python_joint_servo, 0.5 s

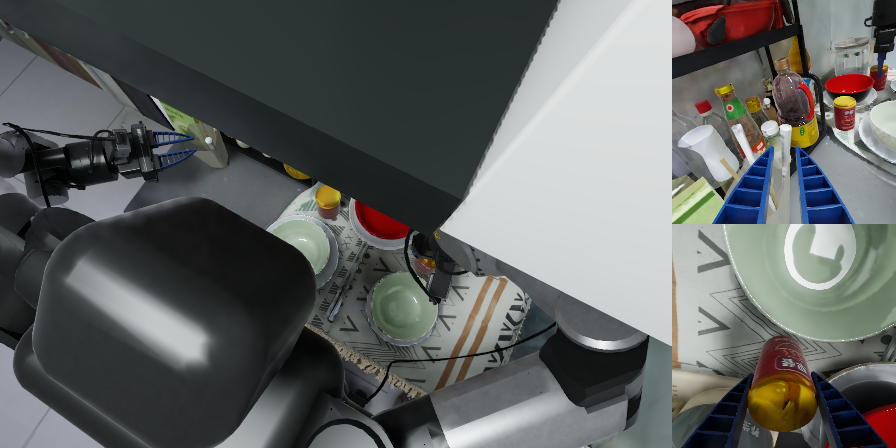R joints 84 -156 -68 -102 87 -49 -48, 368 -225 73, -1 -1 -100, -26 97 0, 58. L joints -27 101 -96 -99 53 -73 95, 290 342 202, 72 -68 -15, -70 -69 -20, 21. Camera 89 -132 963, 26 15 -96, 50 -87 0
right.servo_j([1.459, -2.726, -1.187, -1.779, 1.515, -0.855, -0.843])
right.gripper.move(0.058)
left.servo_j([-0.466, 1.763, -1.673, -1.720, 0.933, -1.268, 1.661])
left.gripper.move(0.021)

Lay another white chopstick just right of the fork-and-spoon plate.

right.servo_j([1.465, -2.721, -1.187, -1.777, 1.513, -0.845, -0.851])
right.gripper.move(0.076)
left.gripper.move(0.022)
